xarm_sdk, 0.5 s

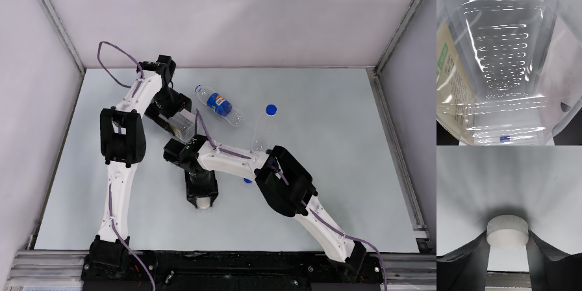R 195 81 13, -1 -1 -100, 13 -99 1, 41. L 480 177 29, 7 -7 -100, 78 -62 10, 80. Camera -175 16 959, 52 2 -86, 1 -100 -2
right.set_servo_cartesian([195.1, 81.1, 12.6, 179.7, 0.8, 7.3])
right.set_gripper_position(387)
left.set_servo_cartesian([479.6, 176.6, 28.7, 174.5, 0.7, 51.3])
left.set_gripper_position(743)

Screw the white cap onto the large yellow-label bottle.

right.set_servo_cartesian([198.0, 74.6, 69.5, 179.8, -0.7, 13.5])
right.set_gripper_position(0)
left.set_servo_cartesian([470.6, 176.9, 99.4, 172.9, -1.5, 48.0])
left.set_gripper_position(368)
